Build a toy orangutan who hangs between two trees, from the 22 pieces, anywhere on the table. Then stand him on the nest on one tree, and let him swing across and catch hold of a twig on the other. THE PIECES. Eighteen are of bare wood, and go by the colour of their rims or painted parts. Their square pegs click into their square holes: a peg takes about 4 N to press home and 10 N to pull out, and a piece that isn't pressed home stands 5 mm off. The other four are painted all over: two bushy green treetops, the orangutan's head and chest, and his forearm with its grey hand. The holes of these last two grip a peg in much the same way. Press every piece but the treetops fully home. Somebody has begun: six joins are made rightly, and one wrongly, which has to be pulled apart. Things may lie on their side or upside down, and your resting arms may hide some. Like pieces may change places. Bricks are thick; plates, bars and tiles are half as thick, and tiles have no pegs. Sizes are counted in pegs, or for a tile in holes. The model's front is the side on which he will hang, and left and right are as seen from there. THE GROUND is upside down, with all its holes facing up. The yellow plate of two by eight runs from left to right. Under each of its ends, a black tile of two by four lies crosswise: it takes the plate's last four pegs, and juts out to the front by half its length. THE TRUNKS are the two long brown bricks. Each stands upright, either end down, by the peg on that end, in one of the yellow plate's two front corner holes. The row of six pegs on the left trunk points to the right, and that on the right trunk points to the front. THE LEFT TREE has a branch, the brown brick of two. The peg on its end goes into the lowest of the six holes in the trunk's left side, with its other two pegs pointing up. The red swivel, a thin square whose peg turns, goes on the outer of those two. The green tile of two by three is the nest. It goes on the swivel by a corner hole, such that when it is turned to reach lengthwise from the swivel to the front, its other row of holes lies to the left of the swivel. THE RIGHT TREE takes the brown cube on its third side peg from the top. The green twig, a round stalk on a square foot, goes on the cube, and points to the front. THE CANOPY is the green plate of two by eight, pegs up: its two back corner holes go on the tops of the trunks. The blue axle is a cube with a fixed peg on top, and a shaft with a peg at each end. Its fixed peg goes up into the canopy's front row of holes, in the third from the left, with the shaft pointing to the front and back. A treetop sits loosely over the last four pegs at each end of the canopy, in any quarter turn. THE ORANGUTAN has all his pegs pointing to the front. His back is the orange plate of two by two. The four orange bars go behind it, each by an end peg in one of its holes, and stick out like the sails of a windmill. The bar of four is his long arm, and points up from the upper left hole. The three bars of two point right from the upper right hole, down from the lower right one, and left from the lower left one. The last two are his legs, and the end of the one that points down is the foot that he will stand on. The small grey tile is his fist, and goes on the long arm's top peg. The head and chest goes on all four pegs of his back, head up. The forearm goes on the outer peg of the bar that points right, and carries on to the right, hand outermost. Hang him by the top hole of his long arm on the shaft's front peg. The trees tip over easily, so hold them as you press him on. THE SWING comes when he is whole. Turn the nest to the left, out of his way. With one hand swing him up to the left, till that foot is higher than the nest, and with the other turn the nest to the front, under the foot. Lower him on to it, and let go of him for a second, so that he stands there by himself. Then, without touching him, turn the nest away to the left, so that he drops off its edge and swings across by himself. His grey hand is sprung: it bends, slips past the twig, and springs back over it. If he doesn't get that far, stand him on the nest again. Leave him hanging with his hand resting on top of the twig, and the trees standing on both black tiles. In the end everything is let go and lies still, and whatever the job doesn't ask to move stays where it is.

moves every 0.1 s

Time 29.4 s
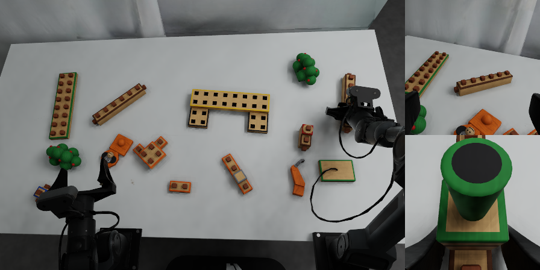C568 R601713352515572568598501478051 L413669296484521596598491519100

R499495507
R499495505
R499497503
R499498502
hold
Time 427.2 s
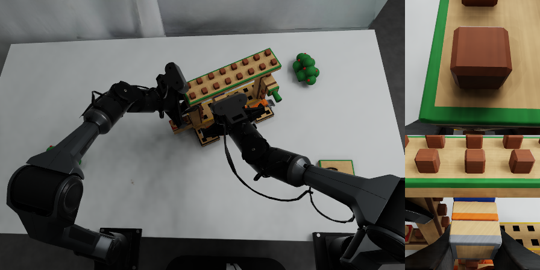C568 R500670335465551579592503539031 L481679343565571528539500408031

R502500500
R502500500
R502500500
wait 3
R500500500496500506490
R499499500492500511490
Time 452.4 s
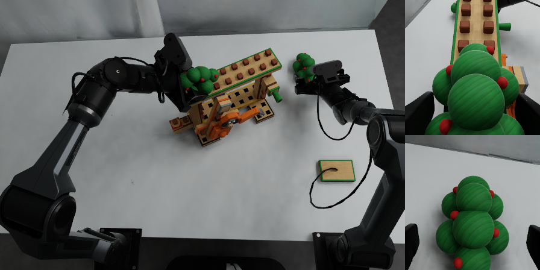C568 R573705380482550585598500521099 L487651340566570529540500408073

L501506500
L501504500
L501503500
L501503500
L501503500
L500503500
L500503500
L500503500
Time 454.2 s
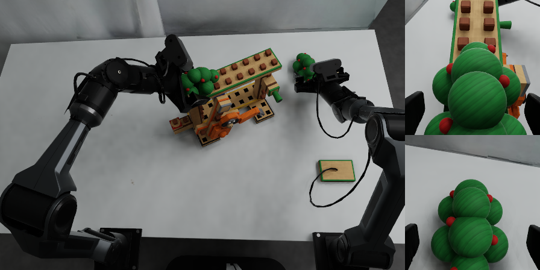C568 R573706383482549585598499521099 L487653341566570528539500408092

R496511509
R495510507 L499498500
R495509507 L500498499
R495509507
R495509506
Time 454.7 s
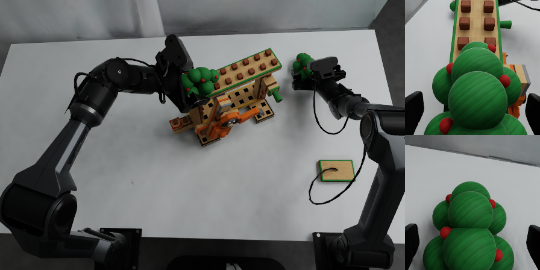C568 R572709386482548586598499521099 L487653341566570528539500408093

R495509506498501500500
R495510506
R495509505
R496507503
R497506501
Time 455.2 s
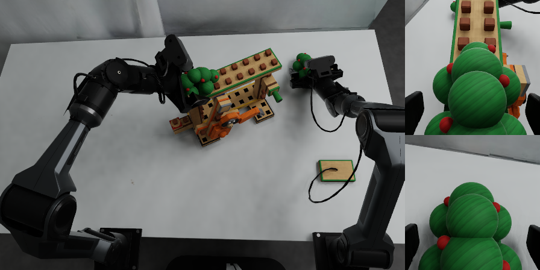C568 R572711389482549585598500520099 L487652341566570529540500408093

R497505499
R497504499
R497504499
R497504499
R498503499
R499502499
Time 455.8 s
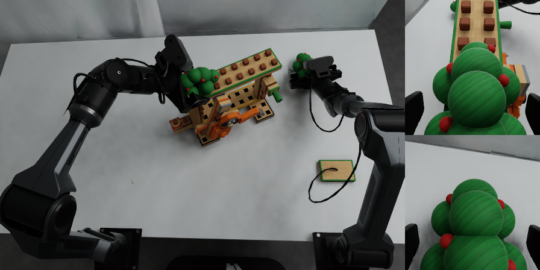C568 R571711389482550585598500520099 L487652341566570529539500408093

hold
hold
R500500500499500500460
R500500500499500500460
R500500500500500500460
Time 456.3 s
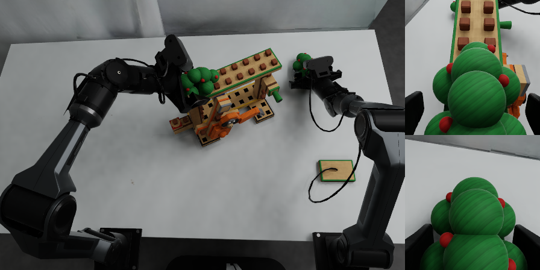C568 R571712389483551585598500520073 L487652341566570529539500408093

R499499500500500501460
R500499500500500501460
R499499500500500501460
hold
hold
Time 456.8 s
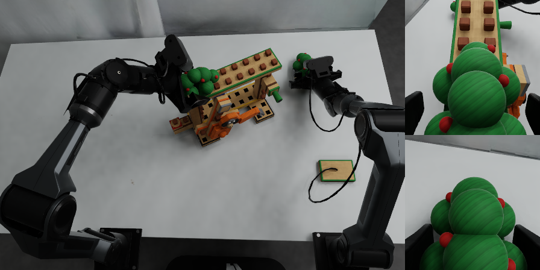C568 R571712389483551585598500520073 L487652341566570529539500408093

hold
hold
L495495499
L491490497
L485483493
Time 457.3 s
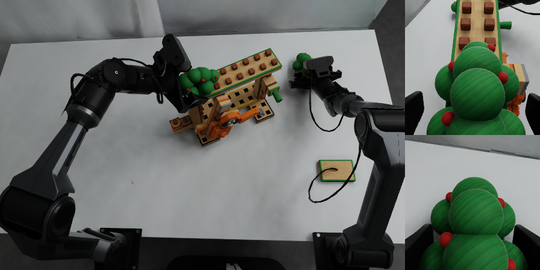C568 R571712389483551585598501520073 L485651340566569529540500408093

L480477490
L479471486
L479468483501502499500
L492469477504505497500
L505470473506507495500
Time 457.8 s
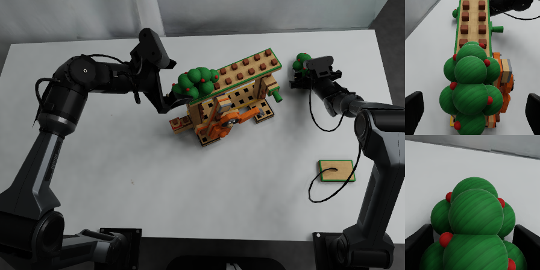C568 R571712389483551585598501520073 L478639335568567530538503408093

L510479480505506496500
L518484479505507495500
L525487476505509494500
L528486476506510493500
L534488484506510492492
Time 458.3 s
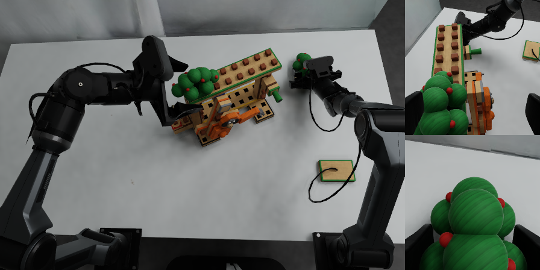C568 R571712389483551585598501520073 L486631325577558528528508404092

L540492491505510492492
L544495495505510491500
L546502500502509492500
L547507503501508493500
L547510505500508493500
